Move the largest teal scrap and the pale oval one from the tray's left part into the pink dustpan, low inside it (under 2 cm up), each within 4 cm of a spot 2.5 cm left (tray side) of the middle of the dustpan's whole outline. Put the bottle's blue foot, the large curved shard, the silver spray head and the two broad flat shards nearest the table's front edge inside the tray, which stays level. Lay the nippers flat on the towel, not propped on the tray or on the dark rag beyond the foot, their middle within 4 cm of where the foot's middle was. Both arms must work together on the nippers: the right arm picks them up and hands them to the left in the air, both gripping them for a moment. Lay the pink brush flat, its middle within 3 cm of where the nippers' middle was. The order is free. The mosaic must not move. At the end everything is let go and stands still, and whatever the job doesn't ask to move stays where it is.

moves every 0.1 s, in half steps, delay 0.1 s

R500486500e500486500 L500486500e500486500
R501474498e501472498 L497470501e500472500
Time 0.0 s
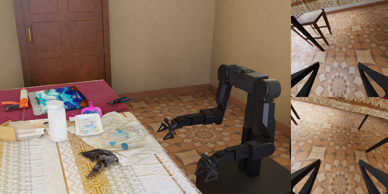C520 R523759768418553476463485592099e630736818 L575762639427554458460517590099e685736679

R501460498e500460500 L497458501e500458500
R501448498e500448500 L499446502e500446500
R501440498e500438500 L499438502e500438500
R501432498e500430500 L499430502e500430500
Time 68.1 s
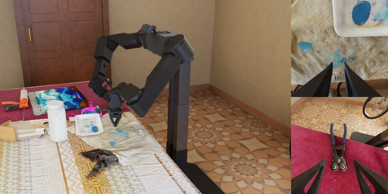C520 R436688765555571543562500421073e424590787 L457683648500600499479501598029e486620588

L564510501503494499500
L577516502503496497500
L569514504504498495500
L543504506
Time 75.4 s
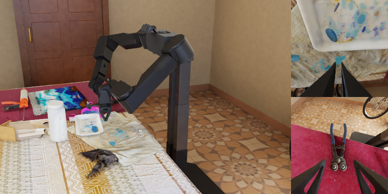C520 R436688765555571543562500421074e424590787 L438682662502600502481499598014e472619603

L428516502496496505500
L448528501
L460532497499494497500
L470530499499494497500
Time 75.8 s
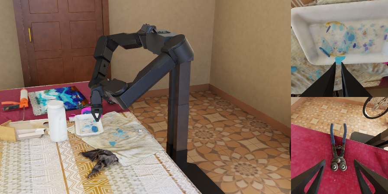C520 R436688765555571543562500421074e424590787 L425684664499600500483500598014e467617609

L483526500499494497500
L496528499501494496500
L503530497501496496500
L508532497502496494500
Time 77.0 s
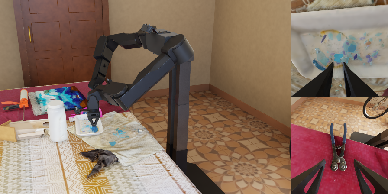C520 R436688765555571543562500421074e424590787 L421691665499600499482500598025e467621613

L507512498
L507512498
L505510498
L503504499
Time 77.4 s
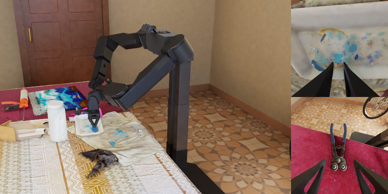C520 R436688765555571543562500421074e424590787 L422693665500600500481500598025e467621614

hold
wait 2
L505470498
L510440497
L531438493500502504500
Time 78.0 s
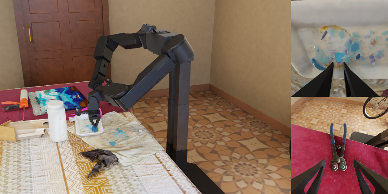C520 R436688765555571543562500421074e424590787 L425690666504600501479500598025e468621612

L545446473499498508500
L565466465
L571478472499500502500
L577486479499500502500
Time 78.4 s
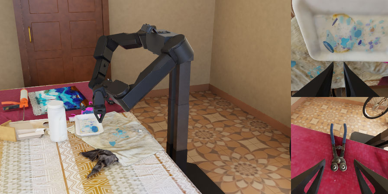C520 R436688765555571543562500421074e424590787 L432683661500600501474500597025e470619606

L583494481500502500500
L586502478501500498500
L582504476500500500500
L584504477500500500500
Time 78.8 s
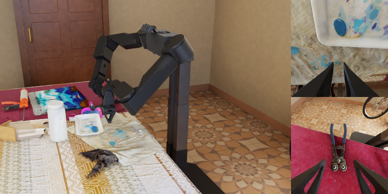C520 R436688765555571543562500421074e424590787 L446682658500600500471500596025e476622599

L584510477500500500500
L575514480500500500500
L569516482501498496500
L565518487503498493500
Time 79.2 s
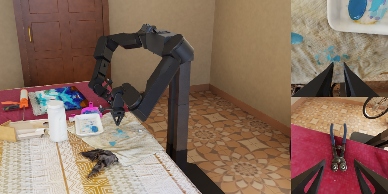C520 R436688765555571543562500421074e424590787 L458685654498600500469500595025e486628595

L535506488
L517504489
L510510491
L514516491
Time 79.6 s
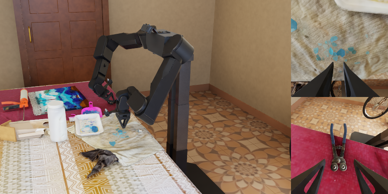C520 R436688765555571543562500421074e424590787 L465688654500600501469499595025e492634594

L512514485498496499500
L505512483
L505514481
L508516480e511496489
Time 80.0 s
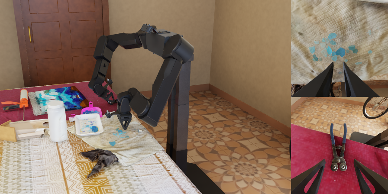C520 R436688765555571543562500421074e424590787 L466691654500600502468498595025e495636594

L507514481e508494490
L499502480
L503500482
L503500482
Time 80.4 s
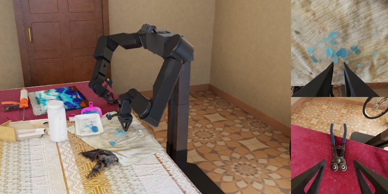C520 R436688765555571543562500421074e424590787 L467693654500600502468498595025e496637594

L502500484
L502500484
L502500484
L501500487
L498498493
L497498497
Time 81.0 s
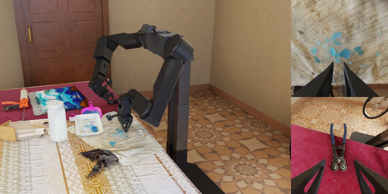C520 R436688765555571543562500421074e424590787 L467693652501600501467499594025e497636593

L497498497
hold
L499500497
L498502495
L498504495
L499506497
L501506503
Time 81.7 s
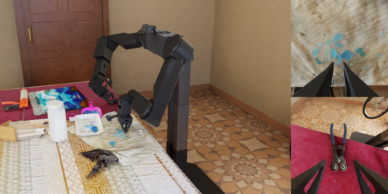C520 R436688765555571543562500421074e424590787 L467694651500600500468500595025e497636592

L505508504
L507506505
L505502504
L503500503
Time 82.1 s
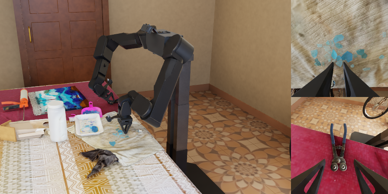C520 R436688765555571543562500421074e424590787 L467695651500600500468500595025e498637593

L503500503
L503500503
hold
hold
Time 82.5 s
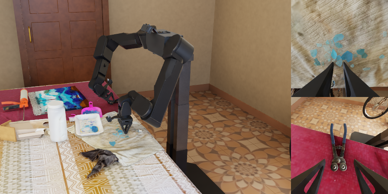C520 R436688765555571543562500421074e424590787 L467695651500600500467500594025e498637593

hold
L499498502500500500495
L499498502500500500495
L499498502500500500495
L499498502500500500495
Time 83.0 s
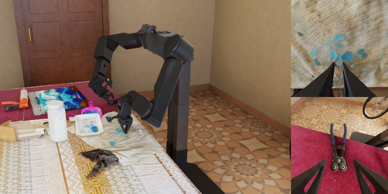C520 R436688765555571543562500421074e424590787 L467695651500600500467500594020e498637593

L499498502500500500495
L499498502500500500495
L499498502500500500495
L499498502500500500495
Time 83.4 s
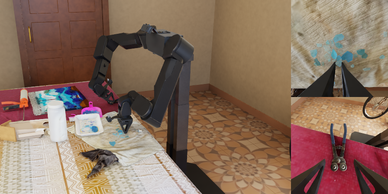C520 R436688765555571543562500421074e424590787 L467695651501600500467500594015e498637593

L499498502500500500495
L499498502500500500509
hold
hold
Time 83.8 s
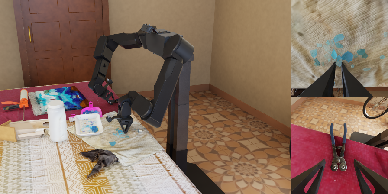C520 R436688765555571543562500421074e424590787 L467695651501600500467500594015e498637593

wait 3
L499482502
L499466502
L471442514501506503500
L444422527502512505500
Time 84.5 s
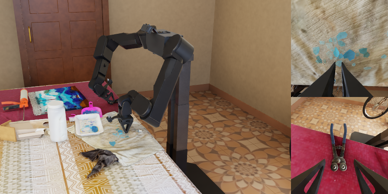C520 R436688765555571543562500421074e424590787 L467692650504600499465502594015e494635594

L425432537503512508500
L432462536502510505500
L431476527499506504500
L448480512e454464518
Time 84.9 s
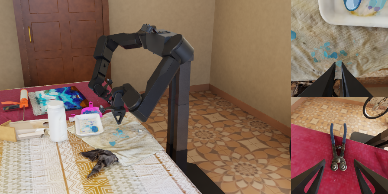C520 R436688765555571543562500421074e424590787 L455684658502600501472499596015e483628598

L441482513e454462518
L429482517496504505500
L423484528499506502500
L444486517
